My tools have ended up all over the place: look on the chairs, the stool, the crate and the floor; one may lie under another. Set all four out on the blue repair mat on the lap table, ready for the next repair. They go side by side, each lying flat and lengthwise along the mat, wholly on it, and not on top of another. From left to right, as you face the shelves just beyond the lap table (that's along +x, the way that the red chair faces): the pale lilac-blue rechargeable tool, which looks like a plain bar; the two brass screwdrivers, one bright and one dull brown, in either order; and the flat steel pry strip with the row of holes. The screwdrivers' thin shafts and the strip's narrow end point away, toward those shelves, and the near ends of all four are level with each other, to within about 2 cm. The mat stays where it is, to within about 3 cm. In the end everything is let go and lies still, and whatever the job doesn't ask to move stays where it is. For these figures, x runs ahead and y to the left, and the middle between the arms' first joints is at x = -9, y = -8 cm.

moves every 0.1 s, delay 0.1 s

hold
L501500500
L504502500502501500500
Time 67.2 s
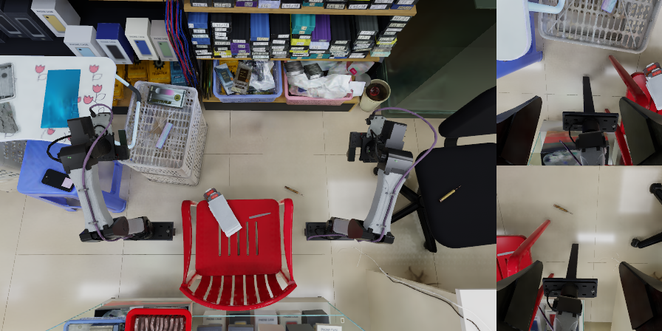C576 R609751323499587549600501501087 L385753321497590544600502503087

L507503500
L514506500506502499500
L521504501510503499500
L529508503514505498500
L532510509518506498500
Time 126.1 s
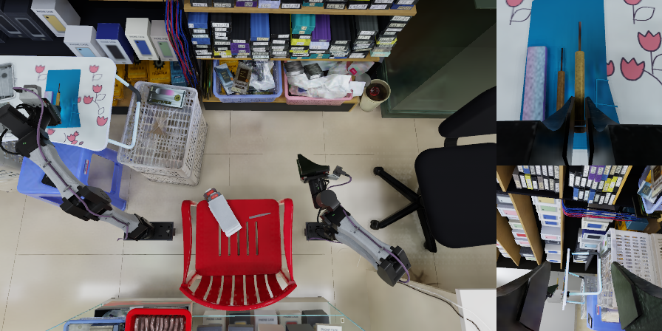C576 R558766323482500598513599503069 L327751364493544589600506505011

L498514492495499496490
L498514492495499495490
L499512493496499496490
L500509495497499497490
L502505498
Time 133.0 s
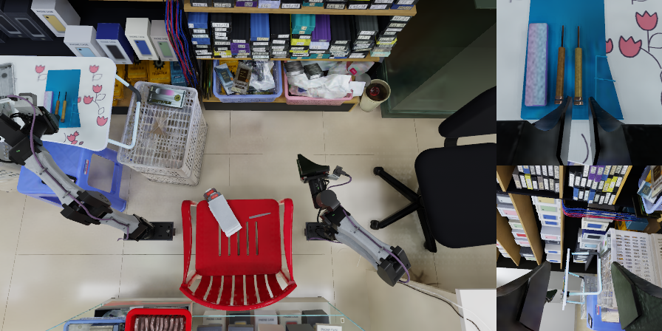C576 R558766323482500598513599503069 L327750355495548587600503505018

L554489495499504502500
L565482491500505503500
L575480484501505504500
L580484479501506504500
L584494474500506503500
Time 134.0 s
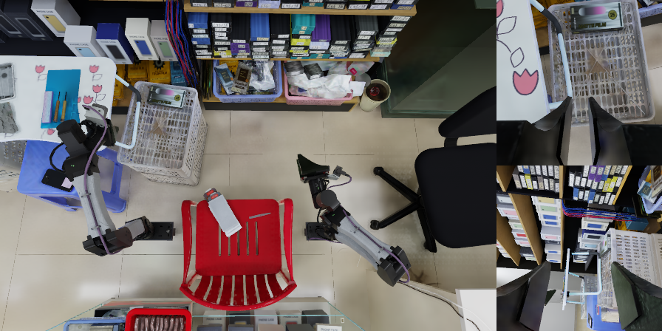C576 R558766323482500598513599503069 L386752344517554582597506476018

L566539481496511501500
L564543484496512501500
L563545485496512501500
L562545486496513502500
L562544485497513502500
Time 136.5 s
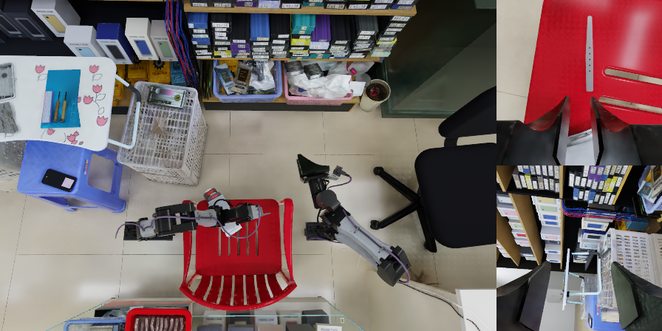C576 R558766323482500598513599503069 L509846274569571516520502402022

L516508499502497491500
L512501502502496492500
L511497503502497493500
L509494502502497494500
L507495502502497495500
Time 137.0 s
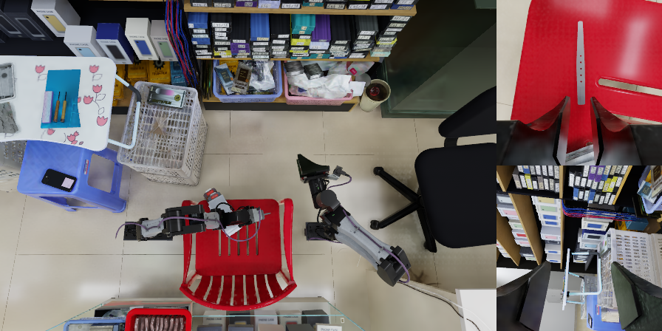C576 R558766323482500598513599503069 L512851272572568516520502402022

L506496501502497496500
L505496501502497496500
L504497500501498497500
L502498499
hold
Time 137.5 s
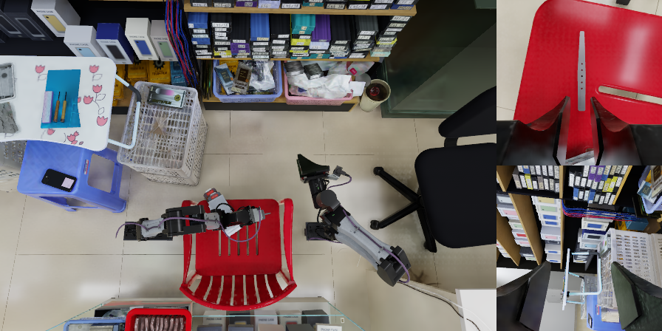C576 R558766323482500598513599503069 L514850273574564519522503403022

L499501500
L497503499
L497503499
L497502499
L497502499
L498502499
L498502499
L498502499
L498502500
L498502500
L498502500
L498502500
L498502500
L498501500
L498501500
hold
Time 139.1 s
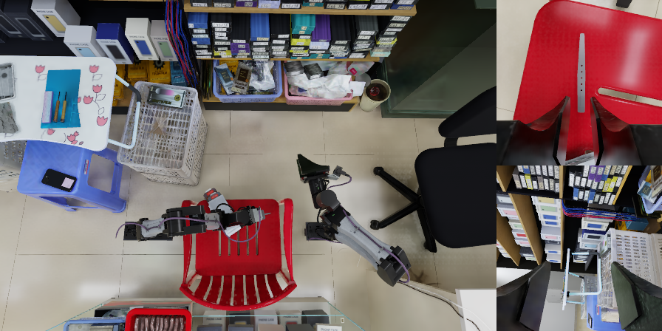C576 R558766323482500598513599503069 L514850273574564519523503403022

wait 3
L501502500
L503504500
L507508501
L511510502
L516508503
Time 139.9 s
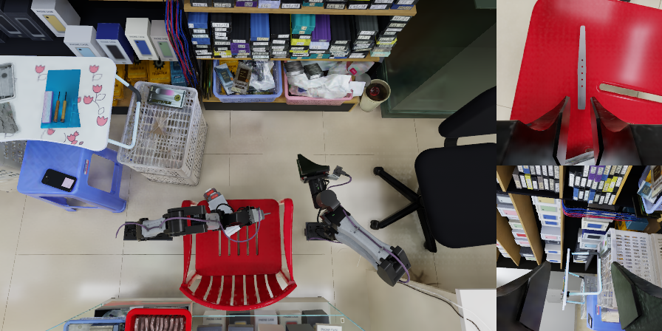C576 R558766323482500598513599503069 L513853272573566519523503403022

L520504503501501496500
L519502503501501496500
L516501503501501495500
L515498503501501495500
L513498503501501495500
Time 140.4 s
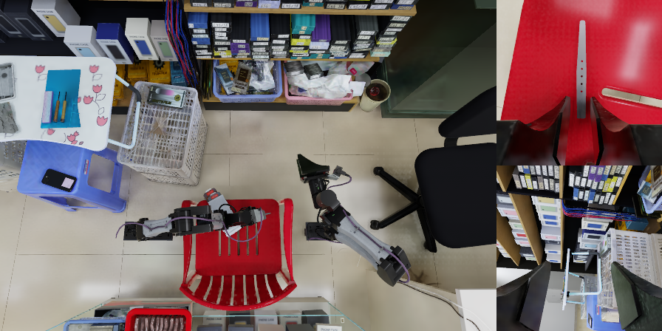C576 R558766323482500598513599503069 L515858273572567519523503403022

L511498503501501497500
L509498503
L508498502
L508498502
L508498502
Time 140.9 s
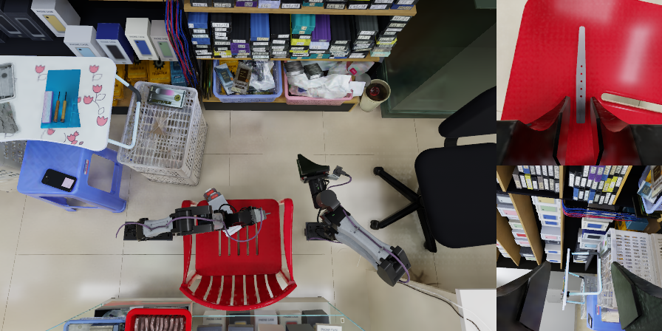C576 R558766323482500598513599503069 L516858273573565519523503403022

L506498502
L503498501
L502498500
L502498500
hold
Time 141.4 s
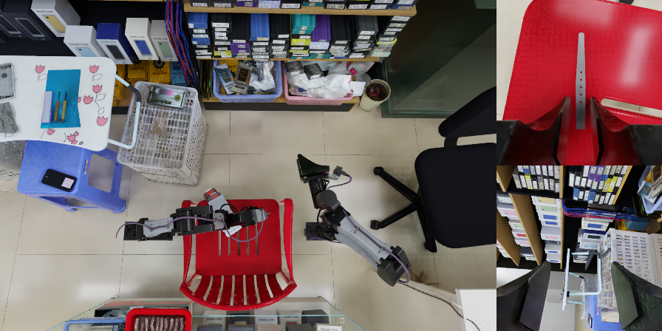C576 R558766323482500598513599503069 L518858273574564519522503403022

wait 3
L500501499
L500501499
L500502500
L500503500
L500504500
L500505500
L500504500
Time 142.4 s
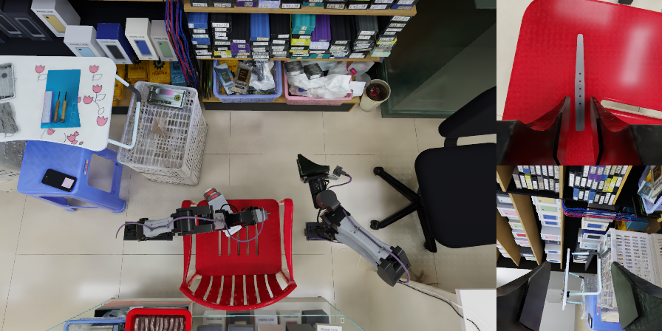C576 R558766323482500598513599503069 L518858273574564519522503402022

L499505500
L498506500
L498507500
L500500500
hold
hold
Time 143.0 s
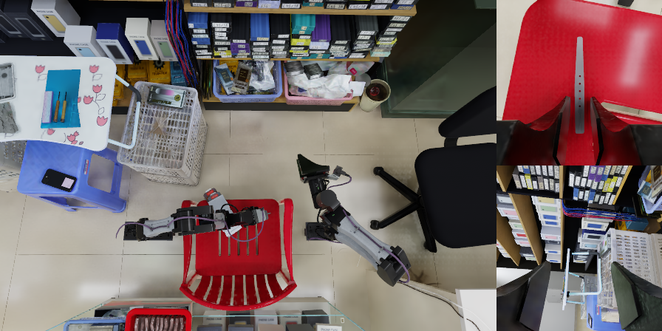C576 R558766323482500598513599503069 L519858273575564519522503402022

hold
L499500500500500500484
L499500500500500500484
L499501500500500500492
hold
hold
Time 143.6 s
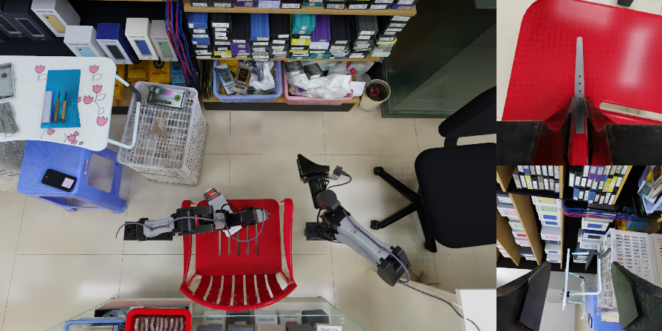C576 R558766323482500598513599503069 L519858273575564519522503402010

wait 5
L499500500
L499499500
L499493500
L499488500
L499475500
L499463500
L493449512500498502500
L491439525500495501500
L478439544499492504500
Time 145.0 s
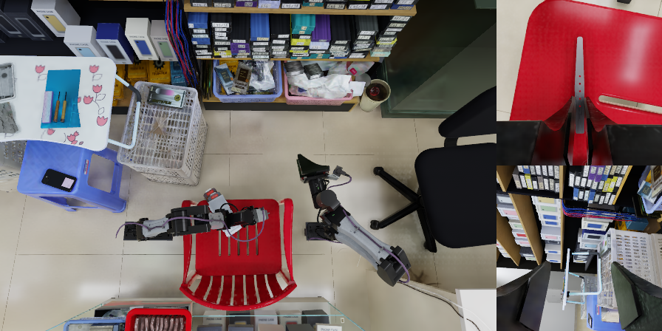C576 R558766323482500598513599503069 L517851274573566519522503403010

L464447556498489507500
L449455559496488510500
L440460555495488512500
L435461549494488512500
L433460544494488511500
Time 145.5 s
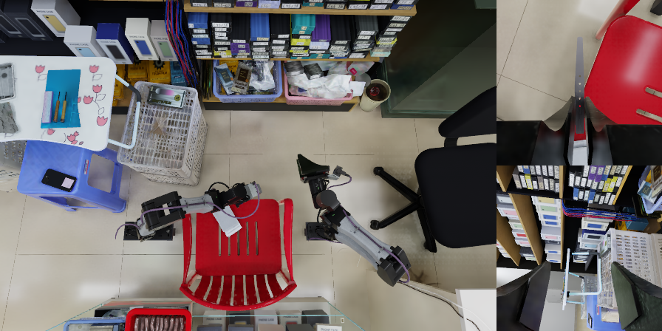C576 R558766323482500598513599503069 L504831298564571530539503408010

L429459540494488509500
L427459536493488509500
L426457532494487507500
L426455529494487506500
L429450527496486503500
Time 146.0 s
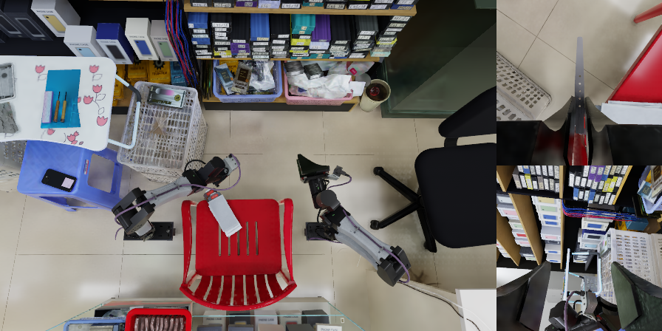C576 R558766323482500598513599503069 L477816318550578537558502419010

L432445528497486501500
L433440527500486500500
L434439524501486499500
L433438520502485499500
L433438518503485498500
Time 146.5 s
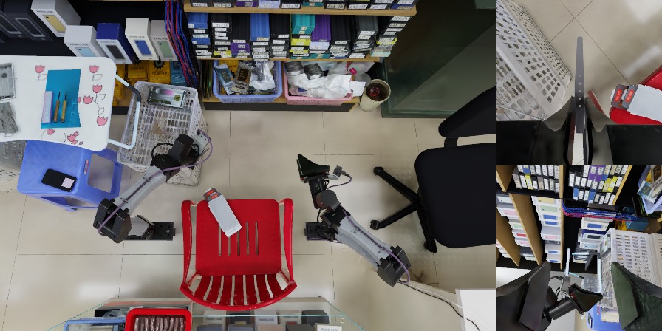C576 R558766323482500598513599503069 L449798332538580547576502435010

L434436515505485498500
L434435513506485498500
L435434510508486498500
L435434508509486498500
L434434505510486499500
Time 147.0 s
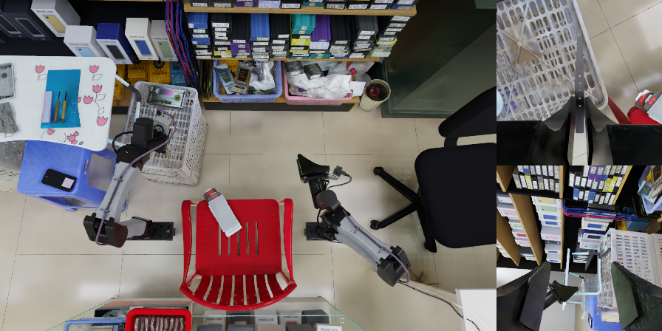C576 R558766323482500598513599503069 L421776343525575561590504457010

L435434504510486500500
L434435504511486500500
L434439504510486501500
L432452508507487501500
L430463513504489500500
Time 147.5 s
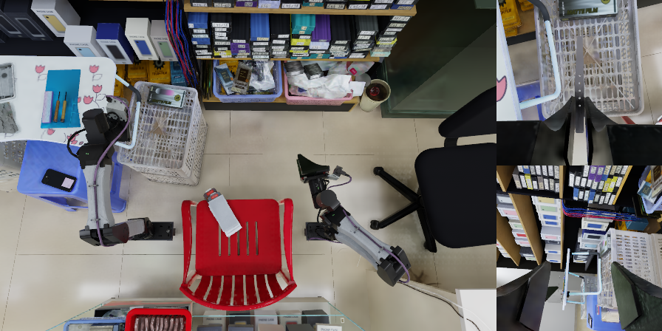C576 R558766323482500598513599503069 L391751349508564576598510482010

L428478518501490499500
L428486520500492498500
L431497520500494497500
L433504519499496496500
L442511515499498496500
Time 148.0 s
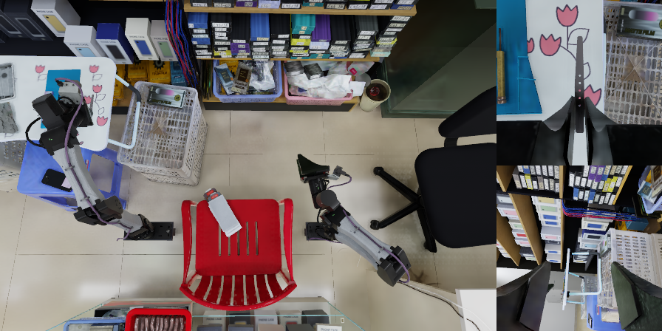C576 R558766323482500598513599503069 L357746359494563577600509501010

L448513512500499496500
L461513506500500496500
L468509504501501497500
L479503503
L486500502502502498500
